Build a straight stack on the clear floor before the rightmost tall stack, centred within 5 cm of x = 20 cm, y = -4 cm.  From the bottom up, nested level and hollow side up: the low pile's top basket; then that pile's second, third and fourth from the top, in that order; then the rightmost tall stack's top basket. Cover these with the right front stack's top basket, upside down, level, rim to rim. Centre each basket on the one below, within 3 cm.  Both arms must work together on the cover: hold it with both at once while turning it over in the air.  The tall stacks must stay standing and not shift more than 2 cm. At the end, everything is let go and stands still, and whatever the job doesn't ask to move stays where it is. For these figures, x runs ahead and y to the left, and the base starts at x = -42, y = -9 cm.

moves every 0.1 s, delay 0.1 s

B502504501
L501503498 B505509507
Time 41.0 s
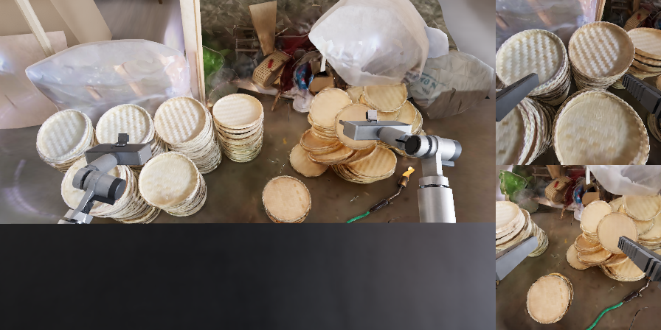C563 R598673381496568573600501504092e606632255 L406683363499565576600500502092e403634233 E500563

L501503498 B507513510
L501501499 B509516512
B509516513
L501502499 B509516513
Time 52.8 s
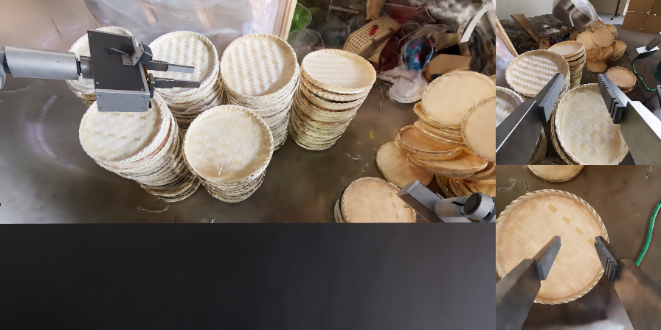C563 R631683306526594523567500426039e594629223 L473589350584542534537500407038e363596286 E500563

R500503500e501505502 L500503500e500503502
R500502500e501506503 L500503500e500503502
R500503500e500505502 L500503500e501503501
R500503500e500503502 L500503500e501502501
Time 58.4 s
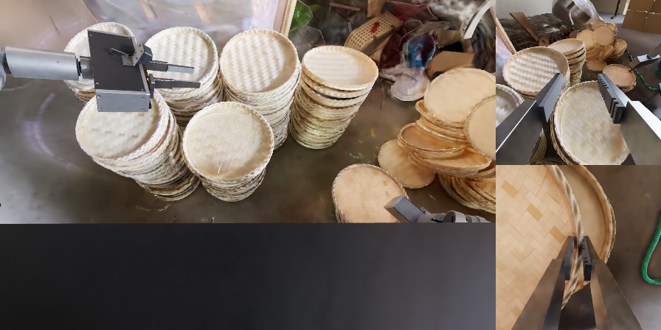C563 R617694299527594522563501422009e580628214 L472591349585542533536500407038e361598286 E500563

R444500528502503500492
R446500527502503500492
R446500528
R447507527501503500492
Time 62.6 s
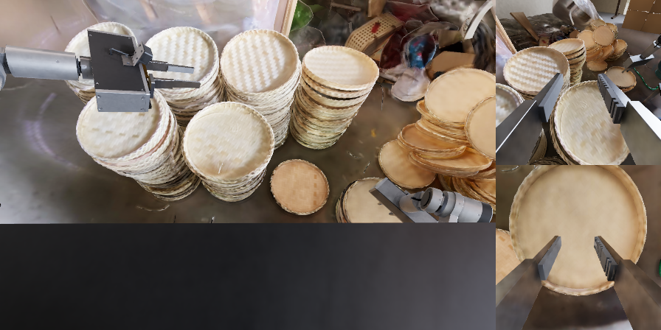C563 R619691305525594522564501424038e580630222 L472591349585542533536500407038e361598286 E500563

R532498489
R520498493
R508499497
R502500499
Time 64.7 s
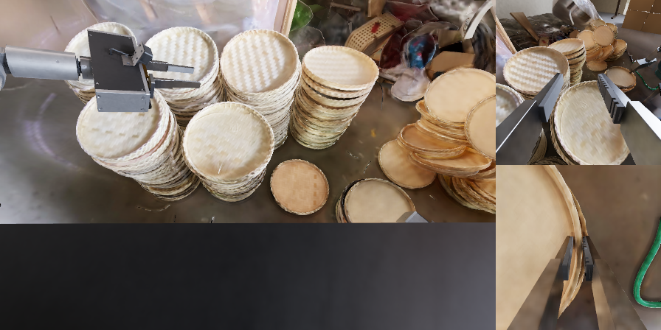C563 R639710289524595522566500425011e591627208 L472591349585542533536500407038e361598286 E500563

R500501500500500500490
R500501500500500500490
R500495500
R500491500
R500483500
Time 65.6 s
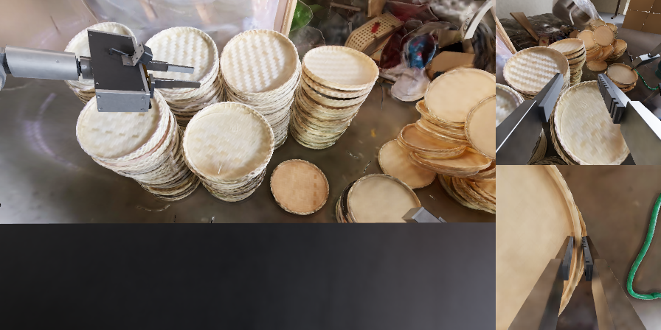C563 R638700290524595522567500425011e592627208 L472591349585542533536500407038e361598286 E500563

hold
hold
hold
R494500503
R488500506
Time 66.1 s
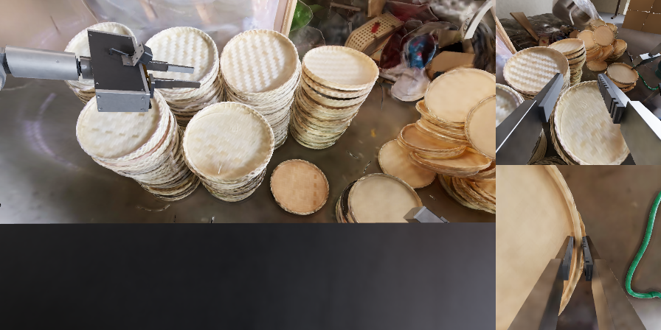C563 R638699290525594521566499425011e591627209 L472591349585542533536500407038e361598286 E500563

R477500514
R464501521
R454501527
R447500531501499501490
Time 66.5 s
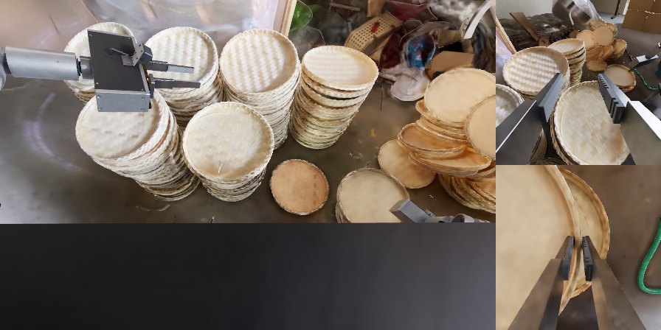C563 R625699298526594522566499425011e583628214 L472591349585542533536500407038e361598286 E500563

R443500533
R444500533
R444500533501500501490
R445501533
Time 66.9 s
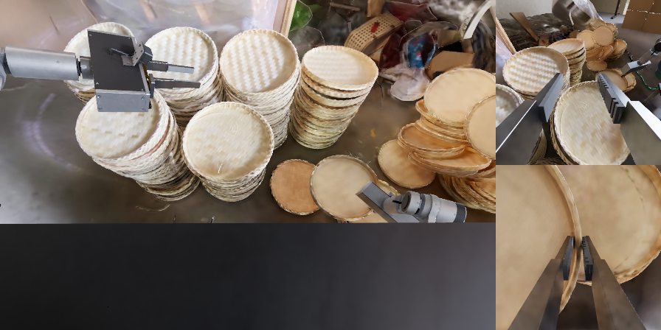C563 R601699312524594523567501425011e571629225 L472591349585542533536500407038e361598286 E500563

R447509531
R448515531501500501490
R461534523
R476551513
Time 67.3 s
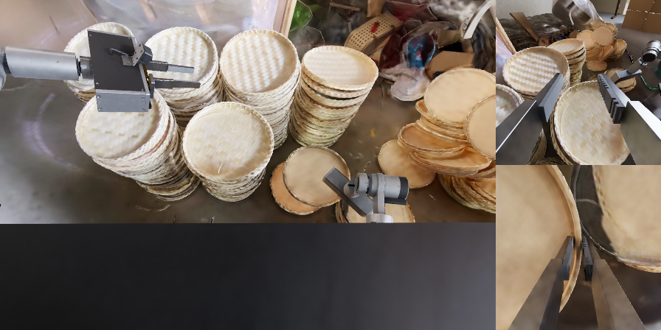C563 R578707324522595524567504426011e563627235 L472591349585542533536500407038e361598286 E500563

R490550506
R498544503
R502532501
R501522500
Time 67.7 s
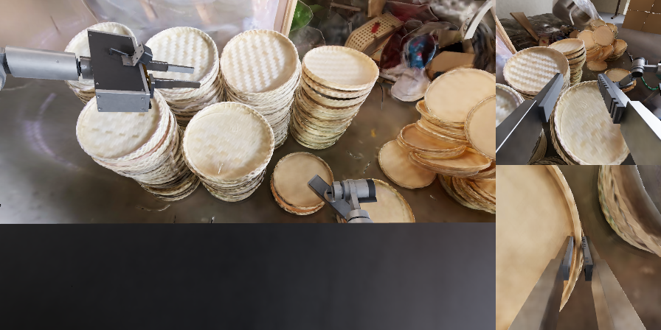C563 R575727324522595523567503426011e565628240 L472591349585542533536500407038e361598286 E500563

R501516501
R501513500
R500506501501500500528
R500501501501500500528
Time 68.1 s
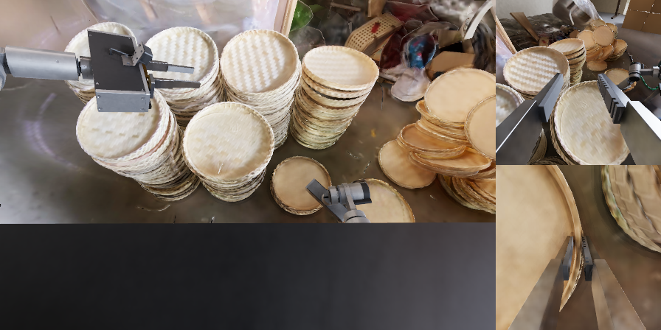C563 R576731325522595524567503426017e566628242 L472591349585542533536500407038e361598286 E500563

R500501500500500500521
R500501500499500500508
hold
hold
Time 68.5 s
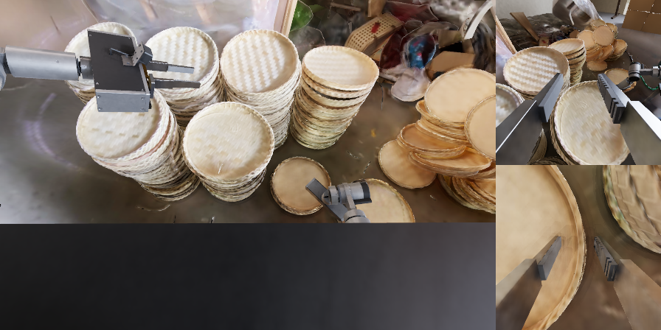C563 R576731326522595524567504425038e566628242 L472591349585542533536500407038e361598286 E500563

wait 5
R500493500
R500486499
R500469500
R499455499
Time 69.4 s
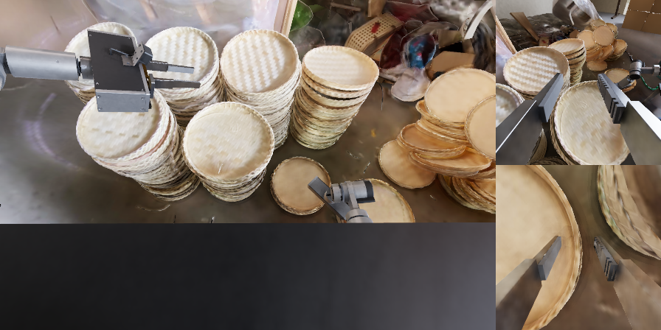C563 R578724325523595523566502425038e565628240 L472591349585542533536500407038e361598286 E500563

R503445497
R509440495
R530456486
R548474478500500499500
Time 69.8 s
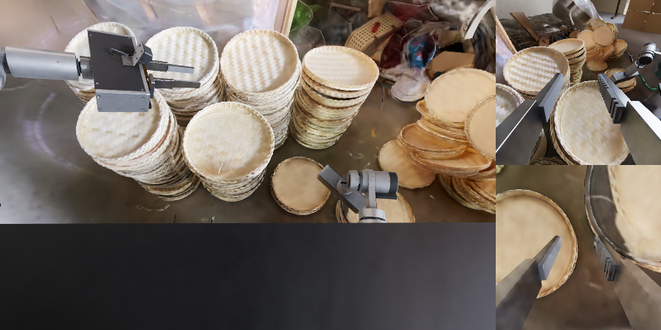C563 R582701324522594525567504426038e564627234 L472591349585542533536500407038e361598286 E500563

R559487473
R559494474
R561494475499501499500
R560494474
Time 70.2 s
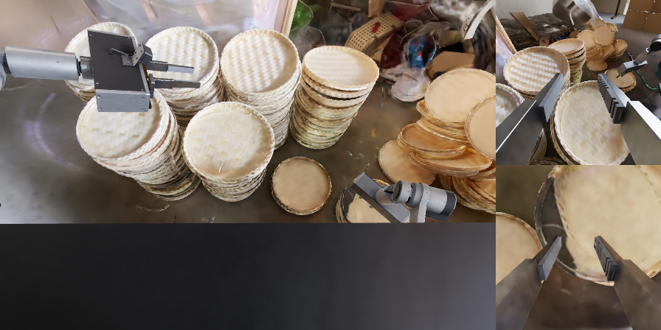C563 R608697312524594523567502425038e575630226 L472591349585542533536500407038e361598286 E500563

R556495476
R550496479499500499500
R533497486
R521498491
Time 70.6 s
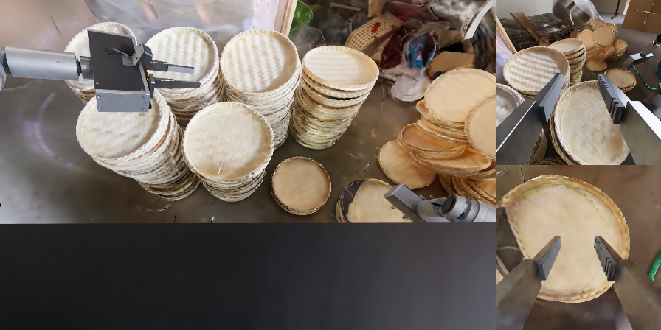C563 R630695304525594522566500425038e585631221 L472591349585542533536500407038e361598286 E500563

R509499496
R502500499
hold
hold
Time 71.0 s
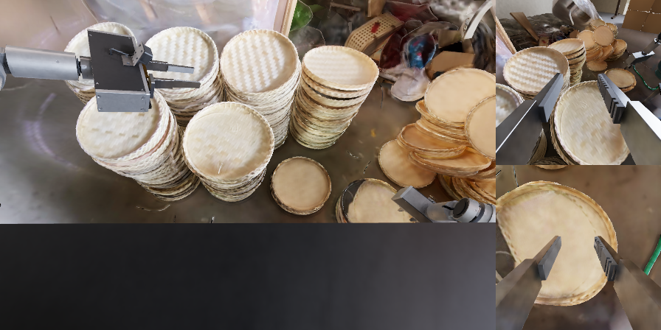C563 R630695303524594522566500425038e588630219 L472591349585542533536500407038e361598286 E500563

R503504495
R507508490
R515517479500499500500
R522524470
R520524472500498500500
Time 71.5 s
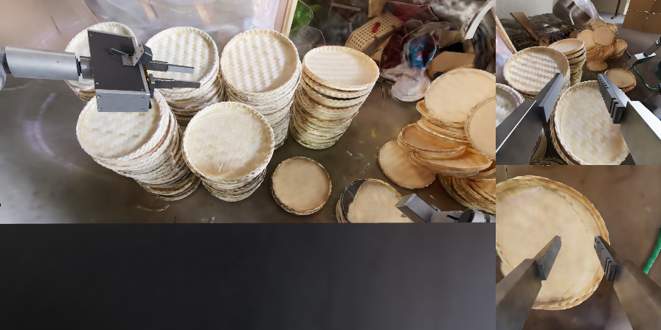C563 R637701295524594523567500426038e590629213 L472591349585542533536500407038e361598286 E500563

R515523478
R509522487
R504520494
R501517498
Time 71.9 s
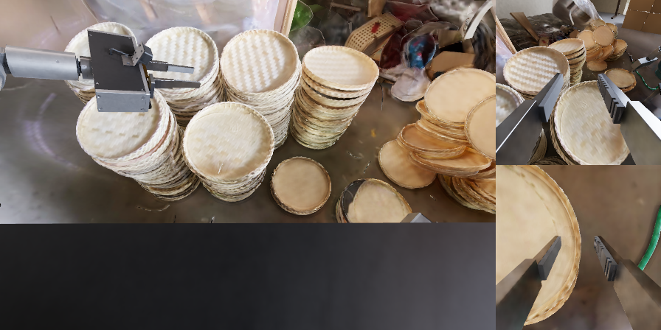C563 R641710288524594523568500427038e593627207 L472591349585542533536500407038e361598286 E500563

R500515499
R500509500500500500462
R500502500500500500462
R500500500500500500473
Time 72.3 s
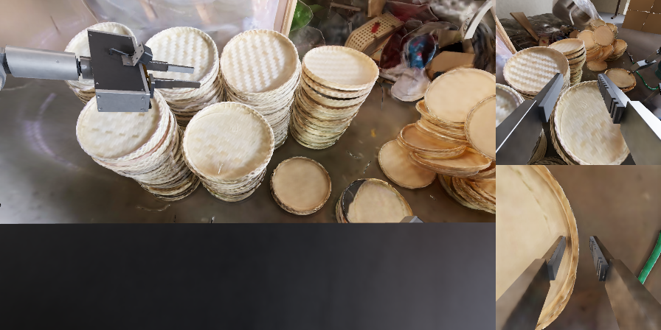C563 R641714288524594523568500426014e593627207 L472591349585542533536500407038e361598286 E500563

R500500500500500500486
R500501500500500500490
R500501500500500500490
R500500501500500500491
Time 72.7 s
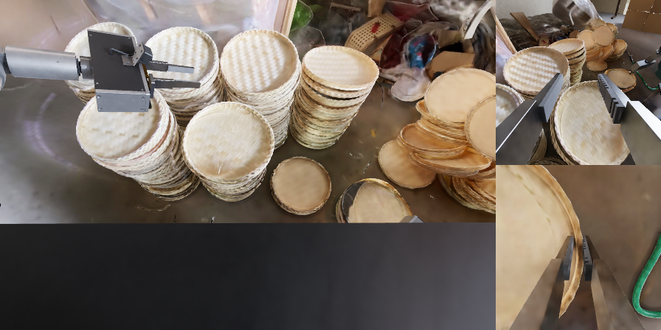C563 R641714288524594523568500426010e593627207 L472591349585542533536500407038e361598286 E500563

R500495500
R500491500
R500483500
R500476500
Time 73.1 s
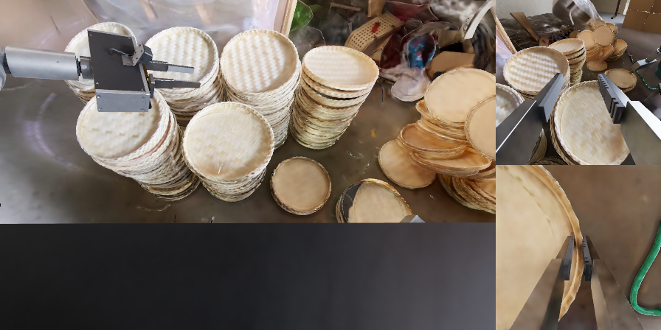C563 R641710288524594522568500427010e593627207 L472591349585542533536500407038e361598286 E500563

R500481500
R500488500
R500494500
hold
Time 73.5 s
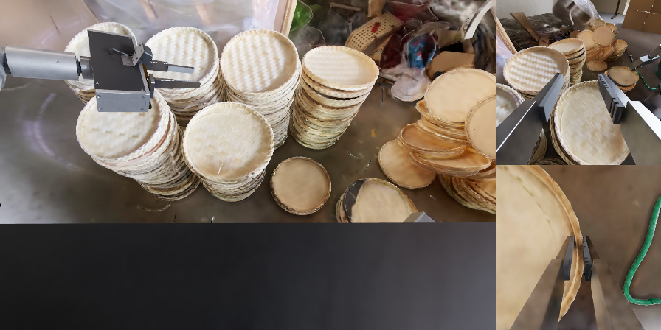C563 R641704288524594522568500427010e593626206 L472591349585542533536500407038e361598286 E500563

hold
hold
R494501504
R488500508
R473500517
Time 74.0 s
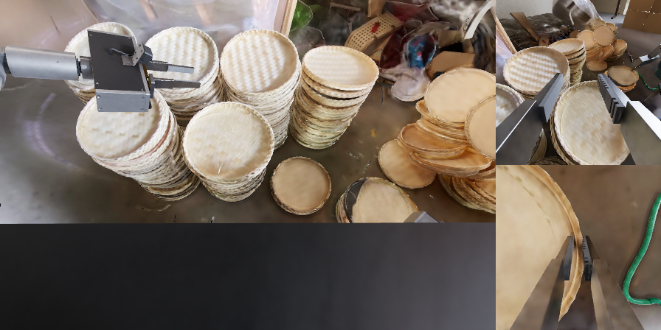C563 R640704289525594522568500427010e591627208 L472591349585542533536500407038e361598286 E500563

R461501524
R451500531
R445500536
R442500537501499500491
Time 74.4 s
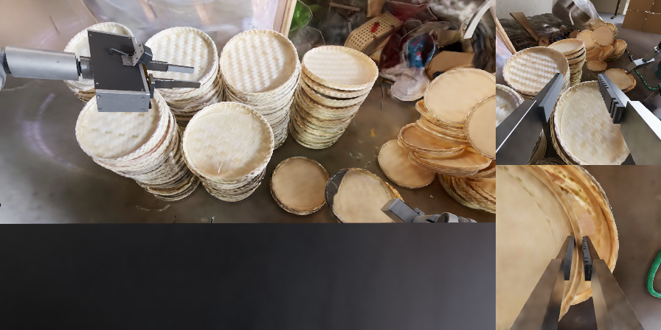C563 R620704302525594523568500427010e580629217 L472591349585542533536500407038e361598286 E500563

R443500537
R442500537501500501491
R443500536
R446509534
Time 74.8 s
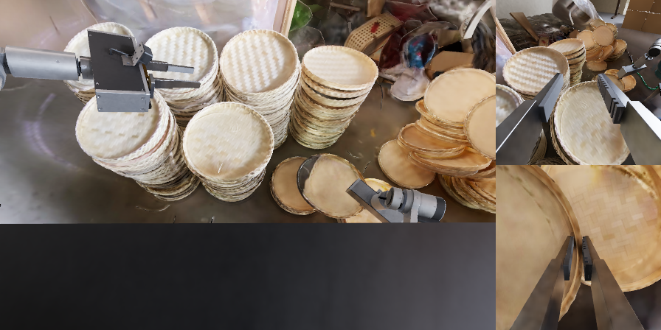C563 R596704317524594523568501427010e568628229 L472591349585542533536500407038e361598286 E500563

R447517535
R468532522
R489545507
R499535502
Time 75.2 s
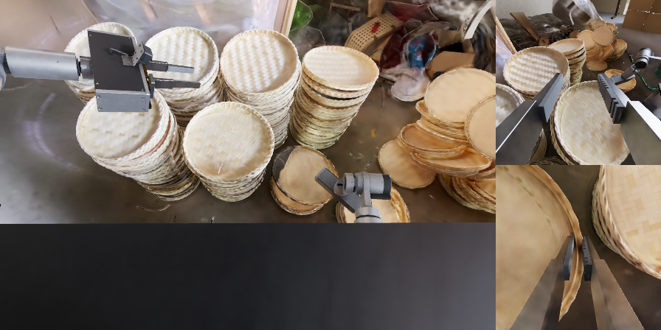C563 R580718326523594523568501427010e563627239 L472591349585542533536500407038e361598286 E500563

R499524499
R501517501
R501514500
R500507501501500500529
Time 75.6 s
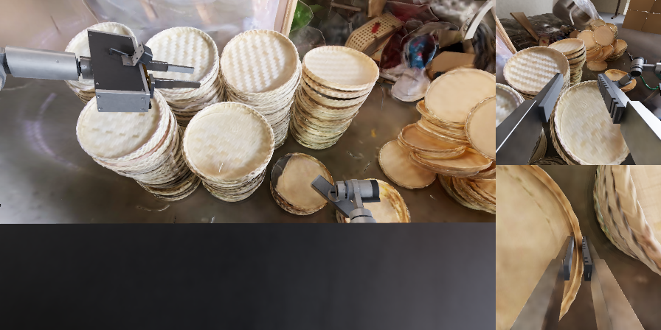C563 R580726326523594523569501427010e565628241 L472591349585542533536500407038e361598286 E500563

R500502501501500500529
R500500500500500500521
R500500500500500500508
hold
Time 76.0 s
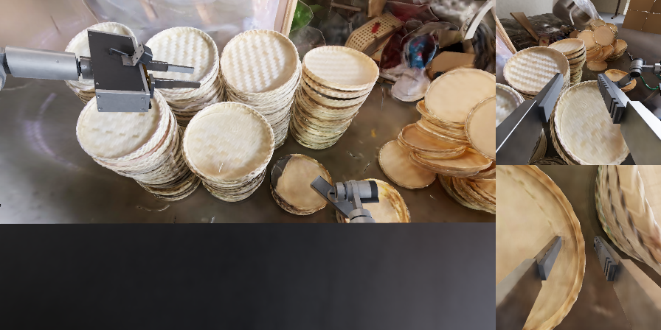C563 R580726326523594524569502427037e565628241 L472591349585542533536500407038e361598286 E500563

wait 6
R500495500
R500489500
R500475500
R501464499
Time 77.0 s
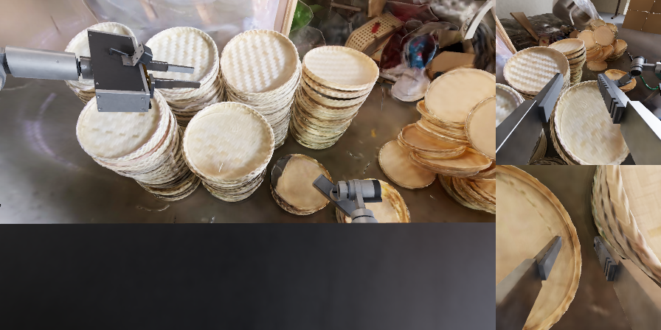C563 R581720326524594524568501427037e565628239 L472591349585542533536500407038e361598286 E500563

R513459494
R525457487
R539472480499501500500
R549488476
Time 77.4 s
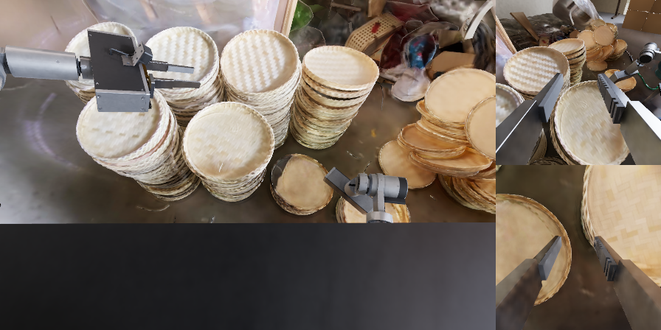C563 R590704322523594525568502427037e566628233 L472591349585542533536500407038e361598286 E500563

R554494474
R553495475500501499500
R553495476499502499500
R554495475
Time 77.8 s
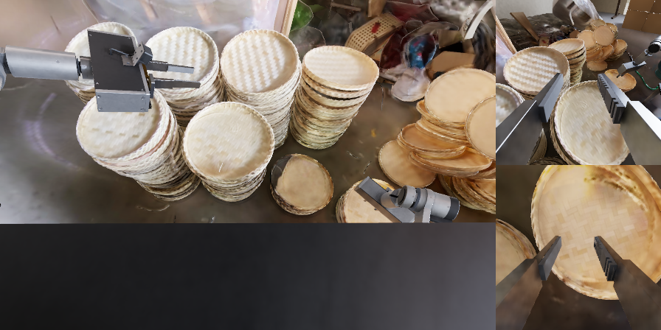C563 R613702311524594523567500426037e576630225 L472591349585542533536500407038e361598286 E500563

R547496479
R540496482
R527497488
R516499493
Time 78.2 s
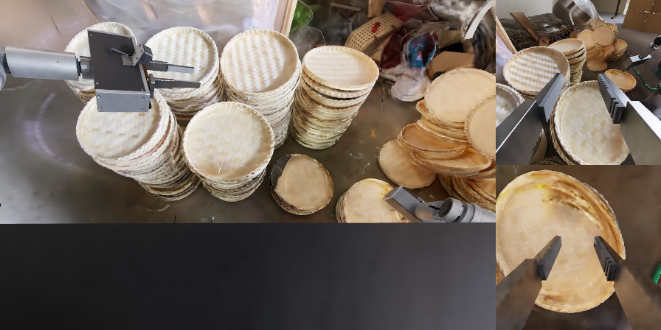C563 R631700304525594522566500425037e585631221 L472591349585542533536500407038e361598286 E500563

R507500497
hold
hold
hold
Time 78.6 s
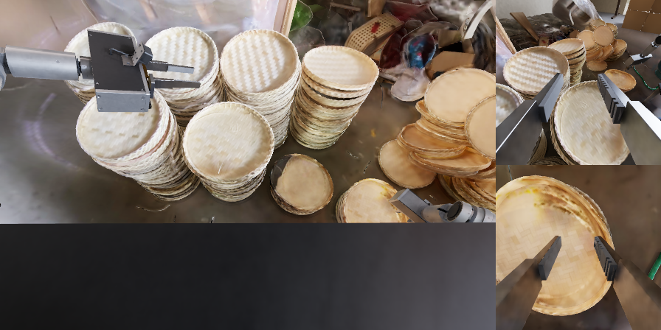C563 R632700303525594522567500425037e588630219 L472591349585542533536500407038e361598286 E500563

R503504495500499500500
R505507490500497500500
R512515479499493500500
R518522470499491500500
R516522474500492500500
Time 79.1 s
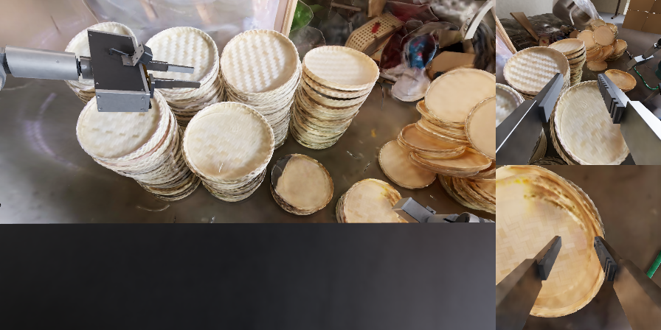C563 R636705295523594524573500432037e592628212 L472591349585542533536500407038e361598286 E500563

R513522480501493500500
R508521487500496500500
R504520494
R501517498
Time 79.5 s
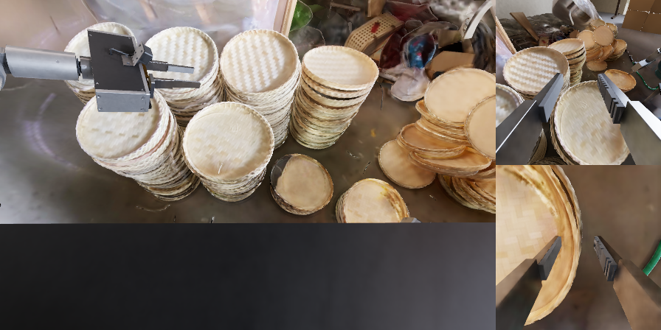C563 R641715288521594525577500437037e596626205 L472591349585542533536500407038e361598286 E500563

R500514500
R500508500500500500462
R500502500500500500462
R500500500500500500473
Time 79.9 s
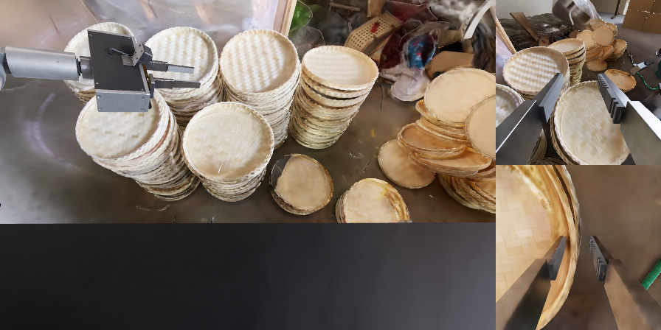C563 R640718288521595525577500436014e596626206 L472591349585542533536500407038e361598286 E500563

R500501500500500500486
R500501500500500500490
R500500500500500500490
R500500500500500500490
R500496500
R500491500
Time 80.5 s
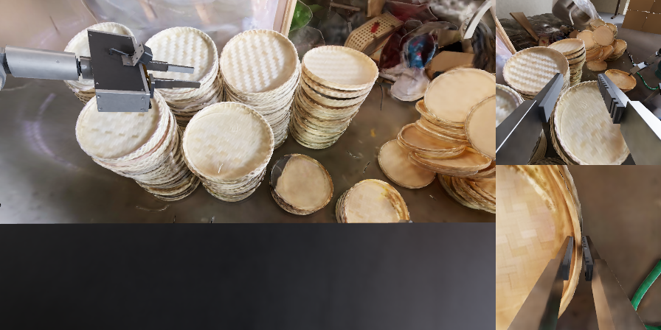C563 R640718288521594525577500437011e596626206 L472591349585542533536500407038e361598286 E500563

R500482500
R500476500
R500480500
R500487500
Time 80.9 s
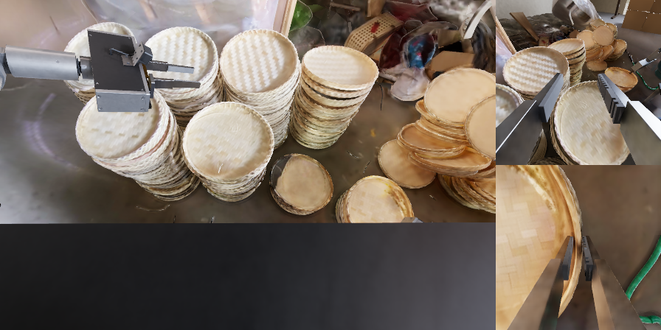C563 R640710289521594525578500437011e596626205 L472591349585542533536500407038e361598286 E500563

R500495500
hold
hold
hold
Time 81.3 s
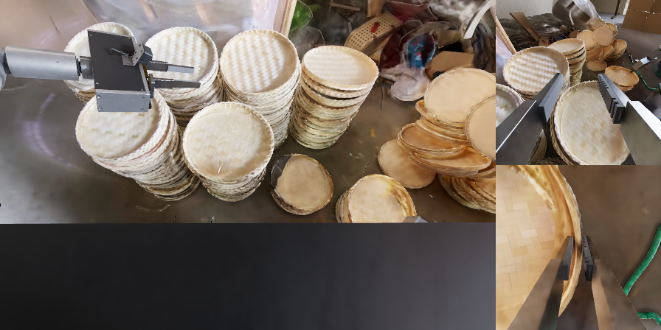C563 R640708289521594525578500437011e596626205 L472591349585542533536500407038e361598286 E500563

R494500503
R488500507
R476500515
R464501521
R452500529501500501490
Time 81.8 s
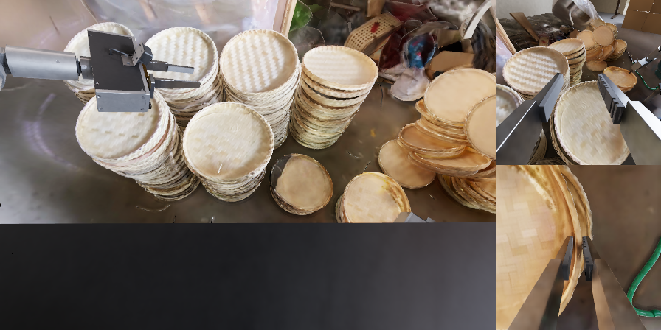C563 R631708294521594525577499437011e590627209 L472591349585542533536500407038e361598286 E500563

R446500532
R443500534501499501490
R446500533
R444500534501500501490
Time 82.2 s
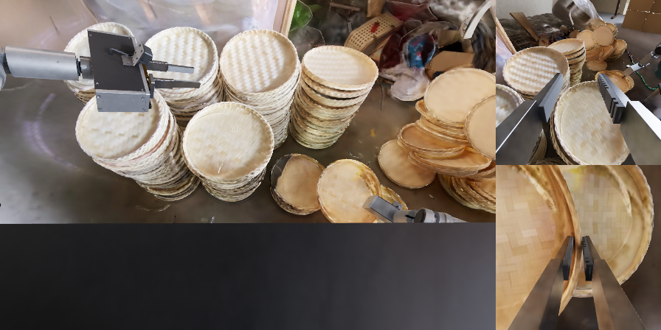C563 R609708308521594527578501437011e577629219 L472591349585542533536500407038e361598286 E500563

R444499534
R445501532
R444502534501500501490
R458513525
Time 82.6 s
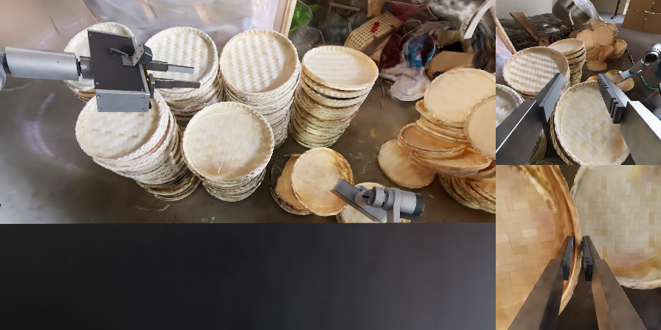C563 R585709322519594527577502436011e566628230 L472591349585542533536500407038e361598286 E500563

R471522518
R485522509
R497518504
R500515501
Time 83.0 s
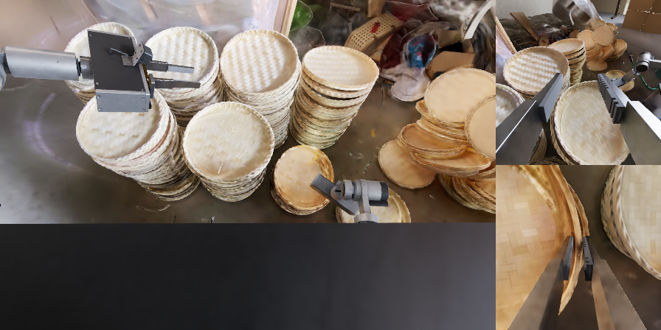C563 R576717326518594527578503437011e563627236 L472591349585542533536500407038e361598286 E500563

R500513500
R500507500500500501528
R501502500500500500528
R501500500500499500521
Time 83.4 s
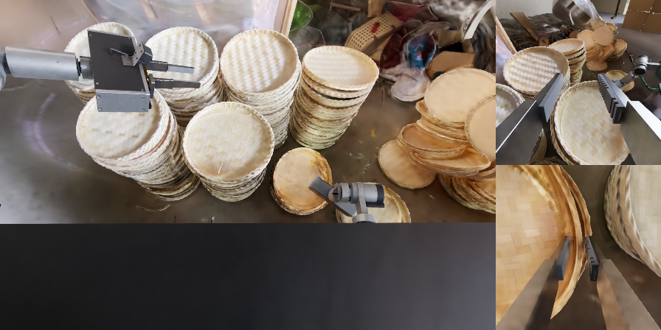C563 R576721326518595527577503437030e564628237 L472591349585542533536500407038e361598286 E500563

R500500500500499500508
hold
hold
hold
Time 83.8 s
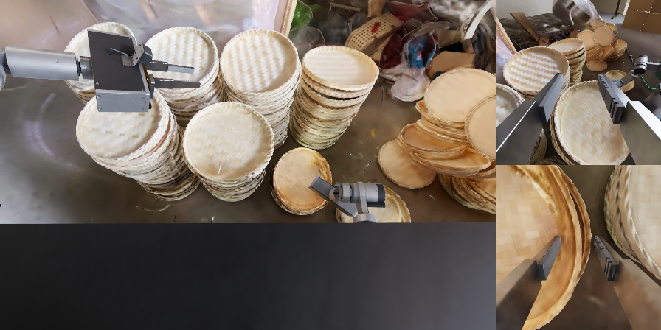C563 R576721326518594527578504437038e564628236 L472591349585542533536500407038e361598286 E500563

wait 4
R500494500
R500488500
R499474501
R500462501
R500452503501499498500
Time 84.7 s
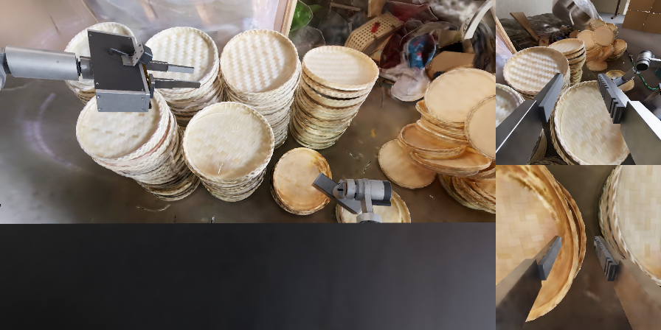C563 R578710327519594528578503437038e562627235 L472591349585542533536500407038e361598286 E500563

R501442506504498496500
R502441508506498495500
R503441510506498494500
R503440511506497494500
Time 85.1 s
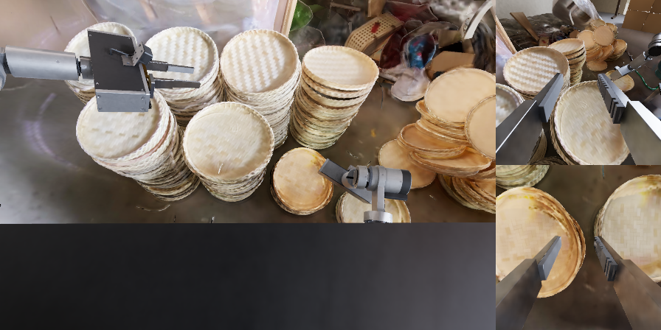C563 R579685330525590535580501440038e558625234 L472591349585542533536500407038e361598286 E500563

R503441511506497494500
R503440512506498494500
R503441513506497494500
R504442520507497494500
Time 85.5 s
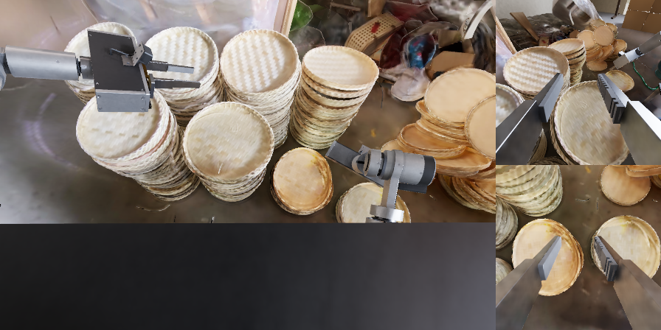C563 R580658336531584544583499444038e554623240 L472591349585542533536500407038e361598286 E500563

R504445525507497493500
R505448532507497493500
R504452537507497493500
R504456545505498496500
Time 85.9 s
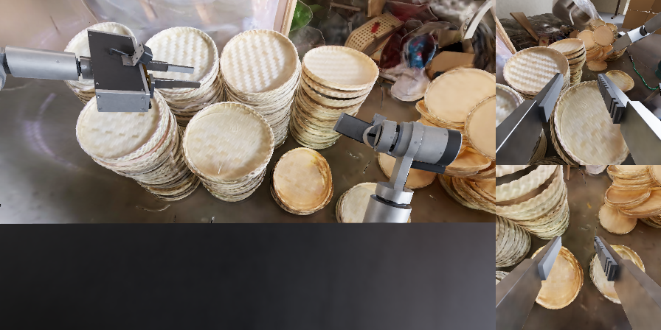C563 R582636349537575554585496447038e553620254 L472591349585542533536500407038e361598286 E500563

R504463549
R505469554
R505475556
R504480559
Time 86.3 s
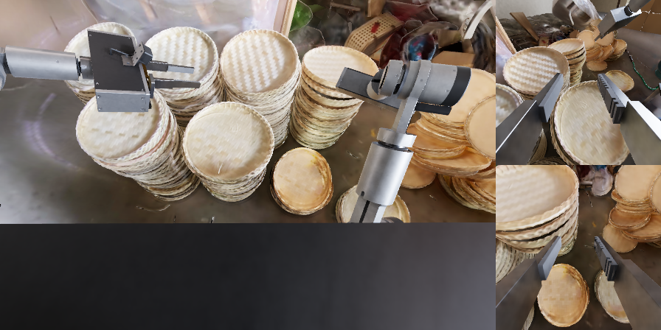C563 R583623371537575555586496449038e555611276 L472591349585542533536500407038e361598286 E500563

R504484560
R504488553
R504490546
R503494531
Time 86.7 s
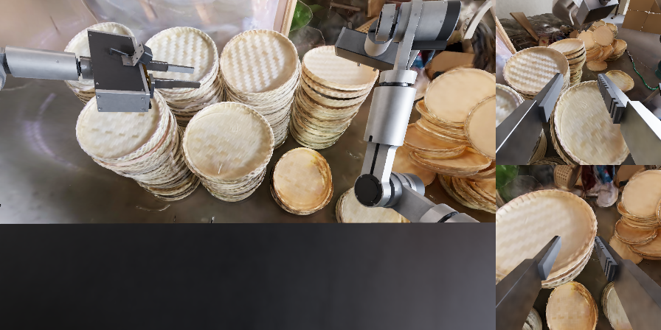C563 R584618394537574556586496449038e559601291 L472591349585542533536500407038e361598286 E500563

R502496518
R500498508
R500500502
hold
